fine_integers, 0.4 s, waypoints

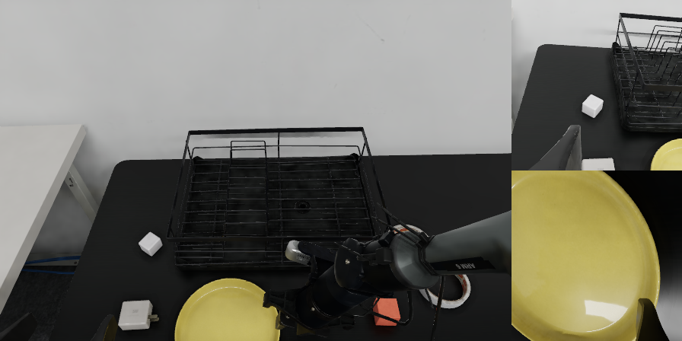R 237 6 62, 6 40 -92, -13 -91 -40, 31. L 175 277 247, 93 -13 -33, -10 -99 10, 100. Camera 13 40 679, 68 2 -73, -2 -100 -4
23748,562,6217,-27206,1941,-385,3110,17488,27722,24747,24535,-413,17277,9980

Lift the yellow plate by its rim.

23390,2241,4195,-27181,1835,-221,3110,17489,27721,24748,24534,-412,17277,9980
